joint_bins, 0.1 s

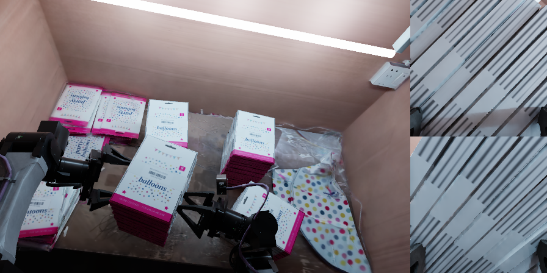R joints 10 55 20 40 -64 56, 220 -37 282, 27 96 4, 62 -14 -77, 88. L joints 10 84 74 -86 69 -36, 252 113 289, 12 -93 -36, 69 -18 70, 89. Camera 9 -8 893, 55 -8 -83, 8 -98 15

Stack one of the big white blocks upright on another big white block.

124 133 131 139 122 137 255 126 127 132 128 129 124 254
